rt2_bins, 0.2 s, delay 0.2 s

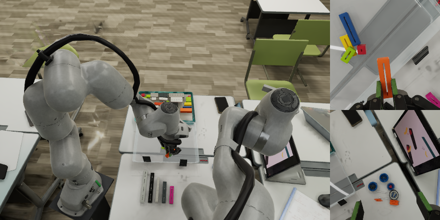R 345 -353 395, 47 3 -88, 1 -100 -2, 87. L 285 -16 86, 2 -1 -100, -33 -94 0, 17. Camera -315 -249 1109, 62 27 -74, 39 -92 0

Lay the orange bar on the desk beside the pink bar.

0 128 128 128 128 128 128 0 94 105 127 129 130 164 255
